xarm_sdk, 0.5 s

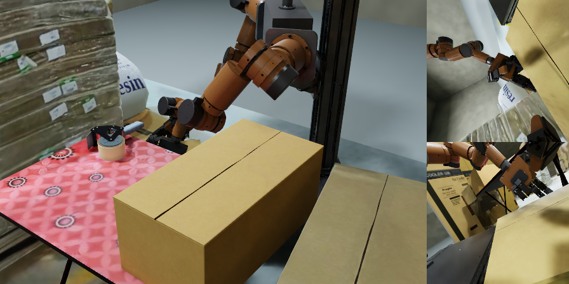R 555 -95 -247, -12 99 -2, -33 -2 94, 150, tips -93 -45 167, -191 -207 94, -165 -230 94, -37 -90 42, -18 -109 36. L 596 90 -211, 21 -96 -17, -25 12 -96, 151, tips -97 46 167, -192 210 94, -166 233 95, -37 91 42, -18 109 35. Base. Camera 345 2082 946, 0 -87 -49, -100 0 0
right.set_servo_cartesian([554.9, -95.4, -246.9, 91.2, 19.3, -172.5])
right.set_gripper_position(850)
right.move_thumb(-93.2, -45.3, 167.2)
right.move_index(-191.1, -207.2, 94.4)
right.move_middle(-165.2, -230.2, 94.2)
right.move_ring(-37.2, -90.3, 42.5)
right.move_little(-18.5, -108.8, 35.8)
left.set_servo_cartesian([596.1, 89.8, -211.1, -100.1, -12.2, -165.6])
left.set_gripper_position(850)
left.move_thumb(-96.7, 45.8, 167.2)
left.move_index(-191.8, 210.2, 94.3)
left.move_middle(-165.7, 233.1, 94.9)
left.move_ring(-37.0, 90.5, 42.4)
left.move_little(-18.3, 109.0, 35.2)
base.move(0.0, 0.0, 0.0)

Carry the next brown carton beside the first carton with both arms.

right.set_servo_cartesian([553.7, -95.6, -182.4, 91.8, 19.3, -172.1])
right.move_thumb(-93.0, -45.0, 167.3)
right.move_index(-191.0, -207.2, 94.7)
right.move_middle(-165.1, -230.2, 94.5)
right.move_ring(-37.6, -90.6, 42.0)
right.move_little(-18.7, -109.1, 35.5)
left.set_servo_cartesian([595.3, 90.3, -146.0, -100.2, -12.3, -165.6])
left.move_thumb(-96.1, 45.8, 167.1)
left.move_index(-191.7, 210.2, 94.8)
left.move_middle(-165.6, 233.1, 95.3)
left.move_ring(-37.4, 90.8, 41.8)
base.move(-0.1, 0.1, 0.0)
